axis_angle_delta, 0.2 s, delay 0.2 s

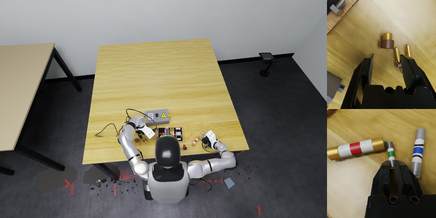R 266 -263 10, 60 50 -62, 64 -77 1, 9. L 284 154 59, -21 -7 -97, -69 71 10, 38. Camera -199 20 1181, 53 -1 -85, -3 -100 -1

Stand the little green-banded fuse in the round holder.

right position: -0.2 0.1 -0.1; rotation: 0.03 1.00 0.02 0.5; gripper: 0.0
left position: 0.0 0.0 0.0; rotation: -0.96 0.27 0.09 0.1; gripper: 3.9
